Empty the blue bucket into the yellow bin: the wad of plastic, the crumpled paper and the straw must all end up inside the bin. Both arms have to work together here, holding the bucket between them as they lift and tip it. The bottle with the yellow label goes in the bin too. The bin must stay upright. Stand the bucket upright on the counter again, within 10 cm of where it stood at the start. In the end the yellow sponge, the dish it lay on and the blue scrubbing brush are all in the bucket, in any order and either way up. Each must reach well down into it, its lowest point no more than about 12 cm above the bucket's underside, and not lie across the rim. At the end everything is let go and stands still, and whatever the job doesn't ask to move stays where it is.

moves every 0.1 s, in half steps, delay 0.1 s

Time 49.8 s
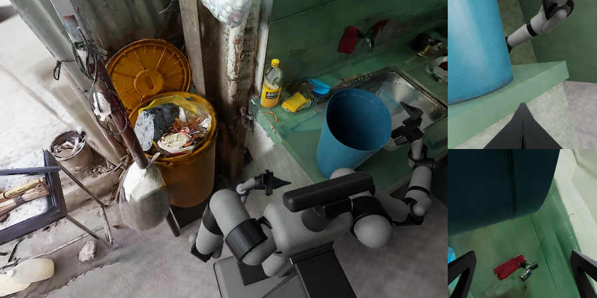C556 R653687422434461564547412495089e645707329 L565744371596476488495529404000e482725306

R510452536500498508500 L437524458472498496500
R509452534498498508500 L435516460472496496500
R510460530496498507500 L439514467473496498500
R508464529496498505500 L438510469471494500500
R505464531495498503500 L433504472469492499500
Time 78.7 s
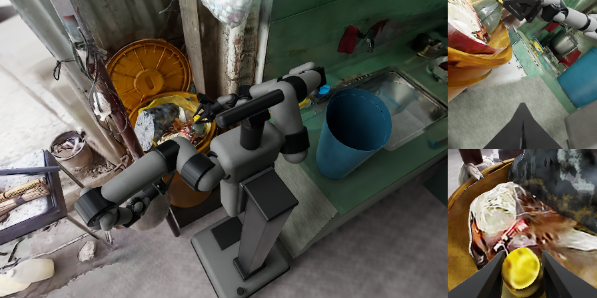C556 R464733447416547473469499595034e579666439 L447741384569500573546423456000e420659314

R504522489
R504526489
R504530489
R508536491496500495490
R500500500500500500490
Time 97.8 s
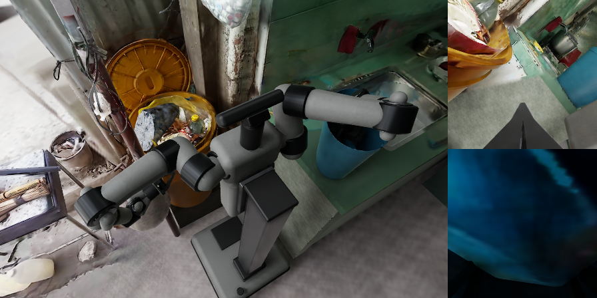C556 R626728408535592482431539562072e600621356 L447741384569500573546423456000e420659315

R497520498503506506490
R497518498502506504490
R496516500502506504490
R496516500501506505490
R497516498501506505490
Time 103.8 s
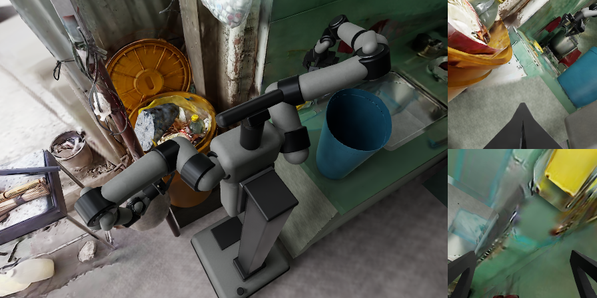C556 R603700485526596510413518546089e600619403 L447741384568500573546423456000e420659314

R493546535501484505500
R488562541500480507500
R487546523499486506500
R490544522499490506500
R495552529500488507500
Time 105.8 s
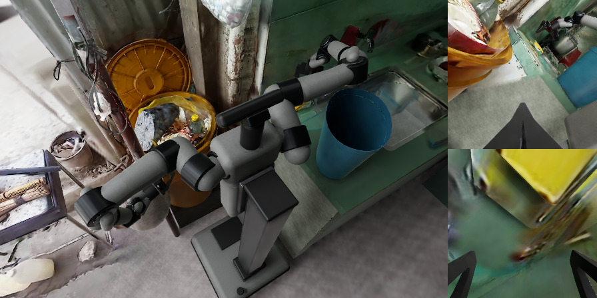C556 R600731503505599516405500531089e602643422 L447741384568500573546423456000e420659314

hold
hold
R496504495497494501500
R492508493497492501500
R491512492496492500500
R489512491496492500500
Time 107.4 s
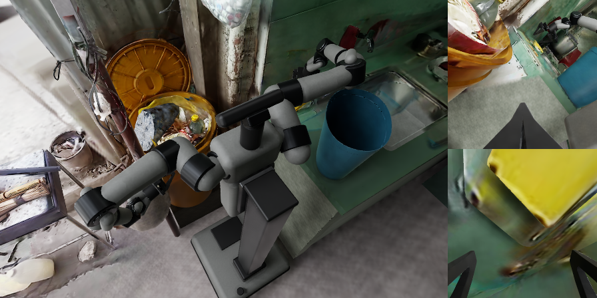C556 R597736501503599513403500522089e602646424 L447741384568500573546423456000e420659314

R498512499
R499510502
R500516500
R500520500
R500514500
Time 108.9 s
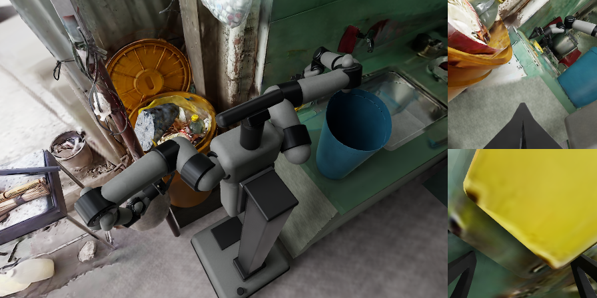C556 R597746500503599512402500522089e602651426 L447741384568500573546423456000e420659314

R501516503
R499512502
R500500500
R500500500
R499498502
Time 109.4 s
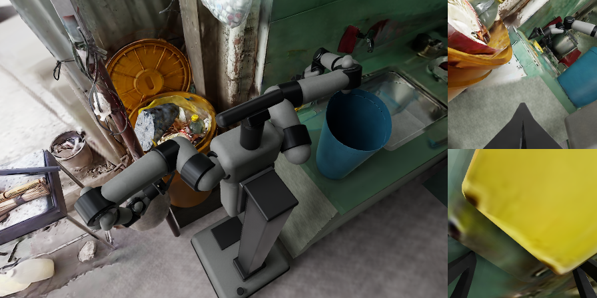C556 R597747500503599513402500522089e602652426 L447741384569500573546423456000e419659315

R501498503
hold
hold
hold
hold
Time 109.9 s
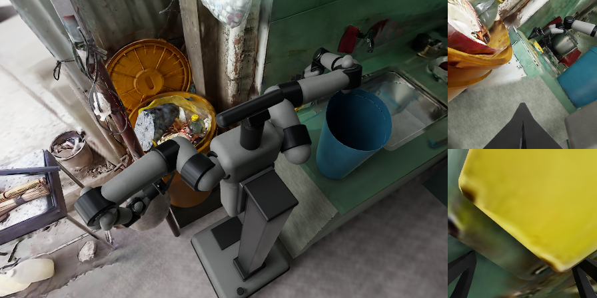C556 R597746501503599514403500522089e602652426 L447741384569500573546423456000e419659315

hold
R500492500
R500484500
R497486485
R494494471
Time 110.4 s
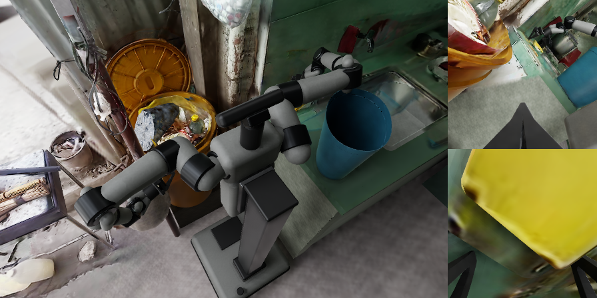C556 R597746500503599513403500523089e602651425 L447741384569500573546423456000e419659315

R493496459497502501500
R492492454494502503500
R492490449491502504500
R489492447491502504500
R490492448491502504500
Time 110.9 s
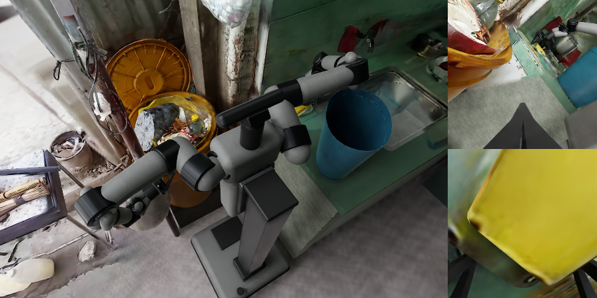C556 R596746487502600507403501524089e602643421 L447741384569500573546423456000e419659315

R490492448491500504500
R490492448491500504500
R489492447489500503500
R488492449489500503500
R488492449488500505500
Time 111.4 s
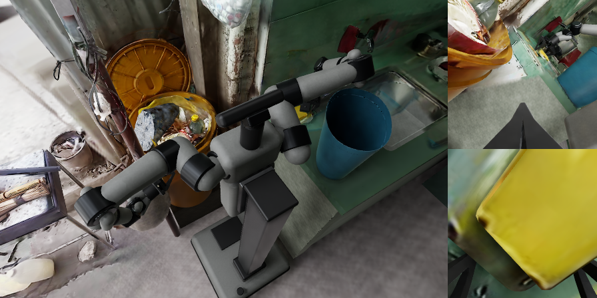C556 R593746473500600497403500525089e602637417 L447741384569500573546423456000e419659315

R486494448488502505500
R484494444488500505500
R476494445489500503500
R476492449489500503500
R485492473
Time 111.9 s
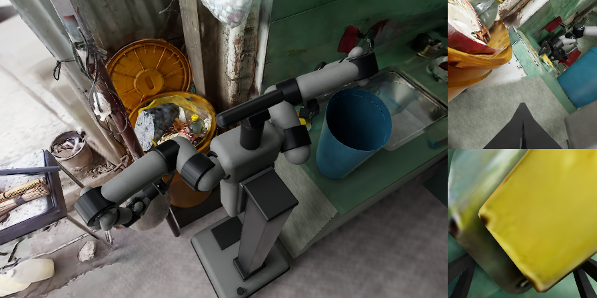C556 R588746459496599486403500526089e602633414 L447741384569500573546423456000e419659315

R486494480
R479494476496500500500
R476496474495500501500
R486496488
R490496490
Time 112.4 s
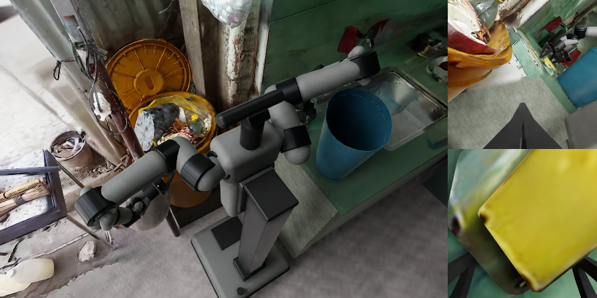C556 R584746452495598482403500526090e602631413 L447741384569500573546423456000e419659315

R489496491498500499500
R486496488
R487496490
R489496491499500502500
R491494492
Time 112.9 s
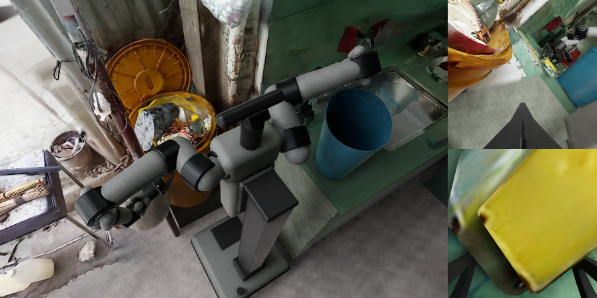C556 R581746449495598481403500526090e602630412 L447741384569500573546423456000e419659315

R489496491497500501500
R491496495
R497496501
R498496503
R496498502
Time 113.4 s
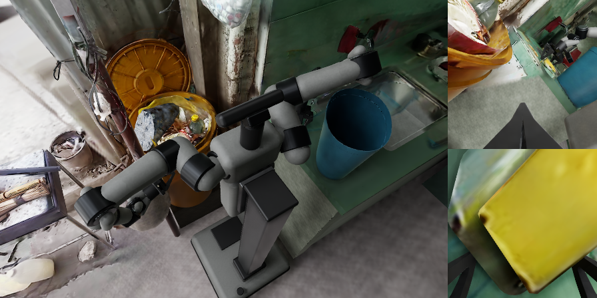C556 R580745448494598480404500527090e602630412 L447741384569500573546423456000e420659314

R497498501
R499496502
R499496502
R499496502
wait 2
R500494507 L515506497497494494540
R502488513 L531512495493490489540
R503484515 L552522493488484481540
R508482523 L564526493487480479540
R504488516 L546516496493486484540
R501480514 L545516498493488484533
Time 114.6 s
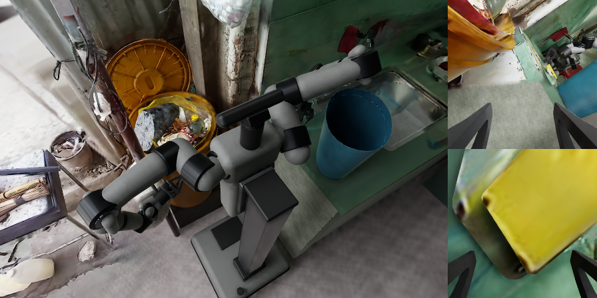C556 R580743451494598480404500527090e601629411 L457746382561499579541415468066e420662313

R501470514501502498500 L548522500491482483516
R502450517505504496500 L562522501490478478505
R501440510504506493500 L562518501491480476500
R494428503505508491500 L545510514493478480500
R488424500506508490500 L536506521495478481500
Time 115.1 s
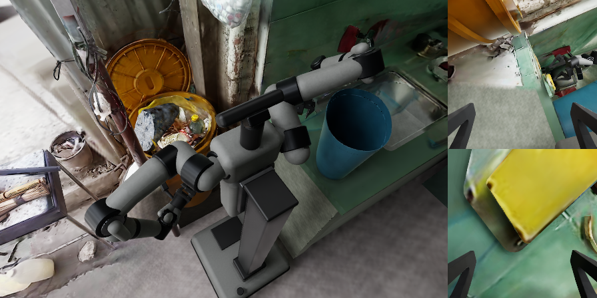C556 R580733453497598481405503530090e601625408 L468751382548498588531407481089e422671311

R496446502507506492500 L526502515496486486500
R499448506508508493500 L516498516499488490500
R495438501507512492500 L513496521498484492500
R492436502507510492500 L516496521499484490500
R498432511511512493500 L513492526500484488500
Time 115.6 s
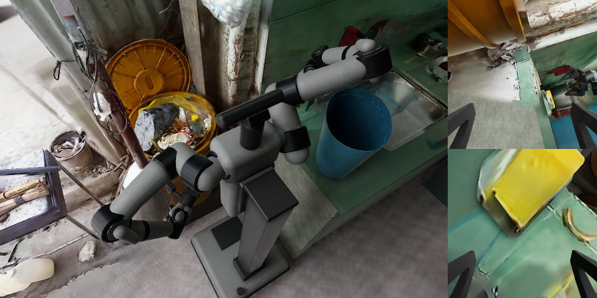C556 R577718452502599485407507537090e598616398 L473752386536496593524404487089e424677310

R495430509510514494500 L506490534501482491500
R496430511512512495500 L506486534502484492500
R497432512512514495500 L504488530501484491500
R496430511512516495500 L500488532501484491500
R495426516514514496500e499488453 L501484535502484492500
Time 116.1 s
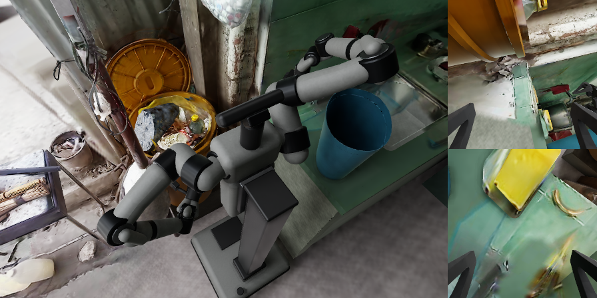C556 R575702454504600492412507547090e595609388 L474750393523494597519402489089e425683309

R496428514513514498500e501492454 L499484534502484492500
R494426518514516499500 L497486533502484492500
R497430517514516499500 L498486531502486492500
R499454509510510499500 L500490521503490495500
R500466507507508500500 L499490518502492497500
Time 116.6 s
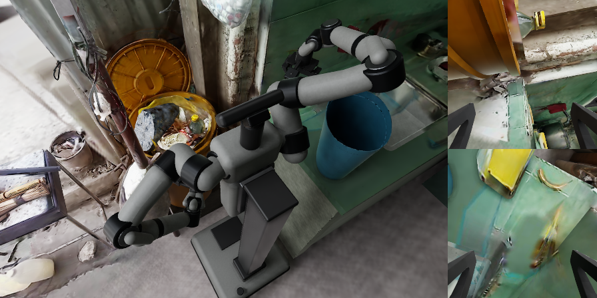C556 R573686458505600503419503558090e594607378 L474747400512491599515402490089e428688309

R498466508505508499500 L497494517500490496500
R498462511508508498500 L498492520500490496500
R500470507507506500500 L500492516502492497500e501508510
R500476504504506500500e507504488 L497492512501494498500e499504513
R500478504503506499500e509506492 L496492511
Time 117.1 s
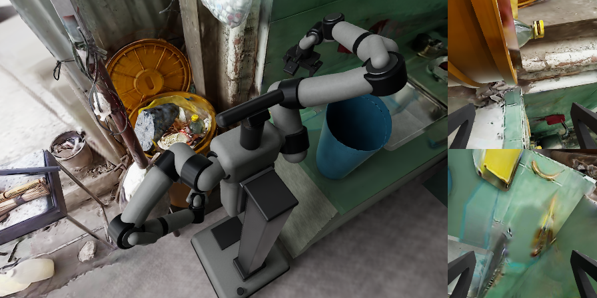C556 R573679459506600507422500563090e593606375 L474746404505491599512401490089e429692309

R496482507504504500500 L493496512502496501500
R499484506 L497498510
R499482506504504500500 L497498510501494498500
R499482506 L496498507
R501488505 L497498505
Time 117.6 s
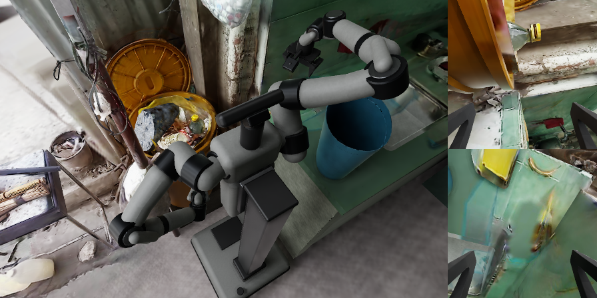C556 R572675460506599509424499565090e594607373 L474744406503489599512401489089e429693310

R502494504
R501496503
R501496503
R502496504
R502494504
R501496503
R502496501
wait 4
B500501495
B499501489
B497501484
B496502482
B495502481
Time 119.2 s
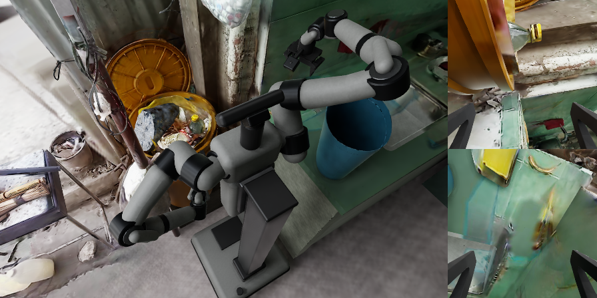C556 R574674459506599509425499566090e595607372 L474744407503489599512401489089e429693312

B495502481
B494502481
B494502481
B494501481
B494501481
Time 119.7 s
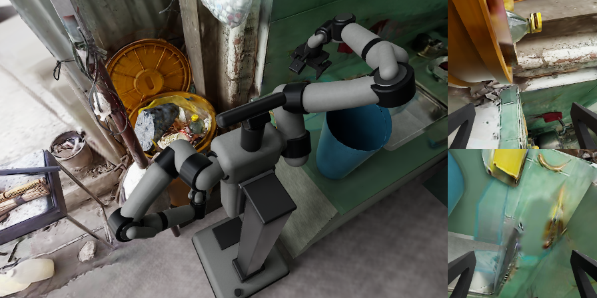C556 R579674455507599509429499570090e595607366 L477744407508489599511401488089e427693315

B494501481
B494501481
B494501481
B494501482
B494501482
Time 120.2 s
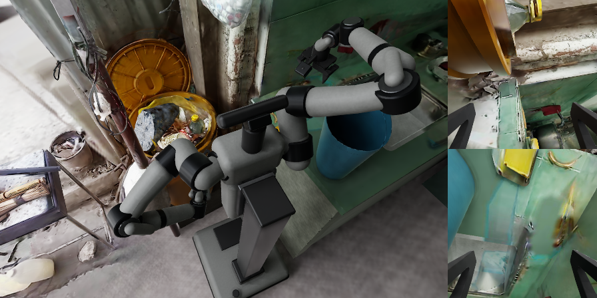C556 R584674450507599509432499574090e596607361 L480744408513489599511401488089e425693318

B494501481
B494501481
B494501481
B494501481
B494500481
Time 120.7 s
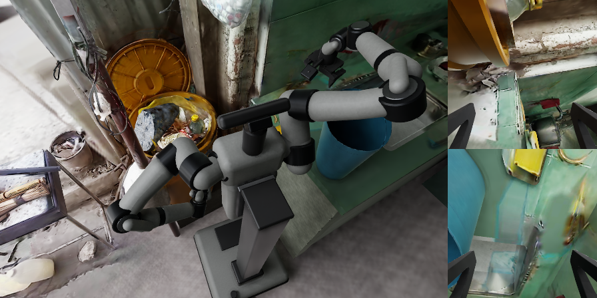C556 R590674445508599508436499577090e597607355 L483744408518489598510401487089e424693321

B494500481
B494500481
B494501481
B494501481
B494501481
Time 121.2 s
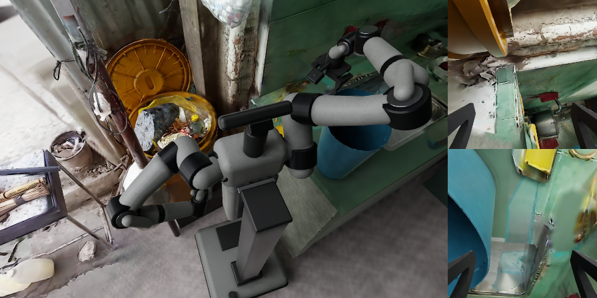C556 R595674440508599508440499580090e597607350 L487744408523489597509401487089e423693324

B494501481
B494501481
B494501482
B494501482
B494501481
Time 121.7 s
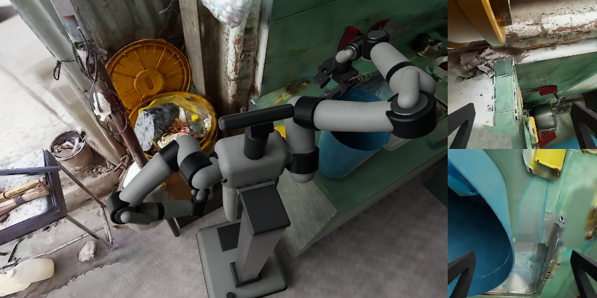C556 R599674434508599507444499583090e598607344 L490744408528489595509401486089e422693328

B494501481
B494501481
B494501481
B494501481
B494501481
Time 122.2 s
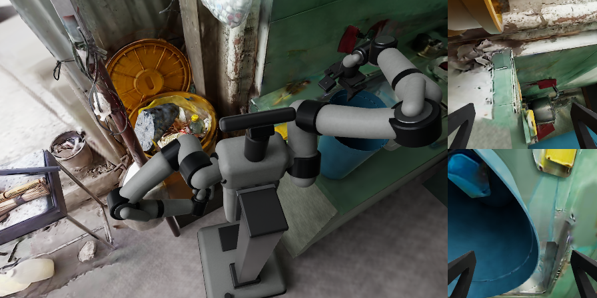C556 R604674428509599507448499586090e597607338 L493744408533489594508401486089e421693331

B494501481
B494501481
B494501481
B494501481
B494501481
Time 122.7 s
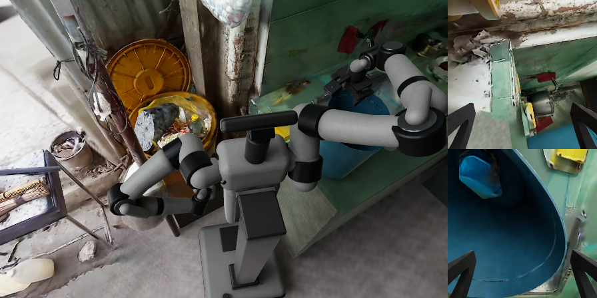C556 R608674422509599507453499588090e597607333 L497744408537489592507401486089e421693334

B494501481
B494502481
B494502481
B494502481
B495502481
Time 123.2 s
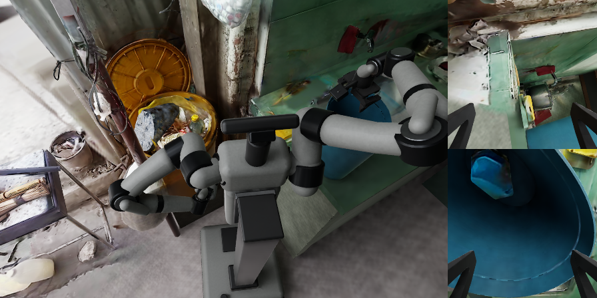C556 R612674416509599506457499590090e597607327 L500744407542489590507401485089e420693338

B495502482
B495502482
B494503481
B494503481
B494503481
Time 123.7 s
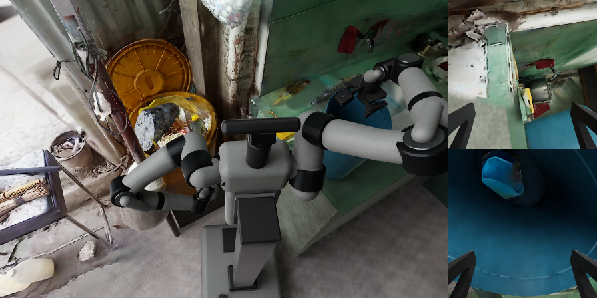C556 R616674410510599506462499592090e596607322 L503744406546489588506401485089e420693341

B495502481
B495501481
B495500481
B495500481
B496500481
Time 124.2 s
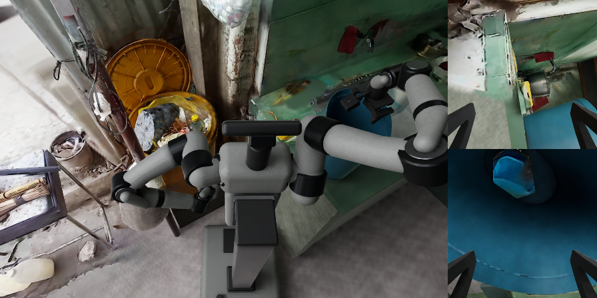C556 R619674403510599505467499594090e595607317 L507744406551489585505401485089e421693345

B496499481
B496499481
B495499482
B495499481
B495498481
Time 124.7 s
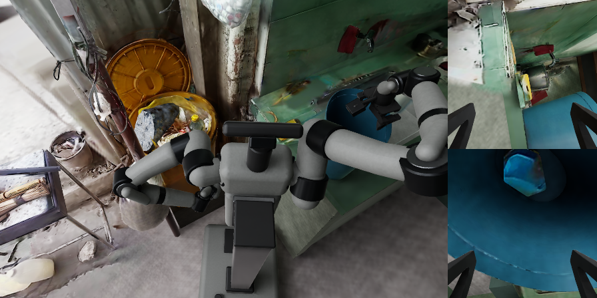C556 R622674397510599505472499596090e594607312 L510744405555489583504401484089e421693349

B496498481
B496498481
B496498481
B496498481
B495498482
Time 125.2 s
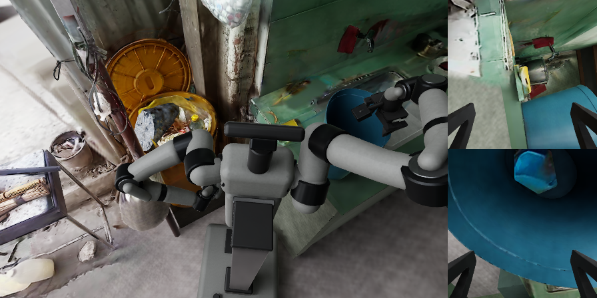C556 R626674390511599504476499597090e593607307 L514744404559489580503401484089e422693352

B495498481
B495498481
B496497481
B496497481
B496497481
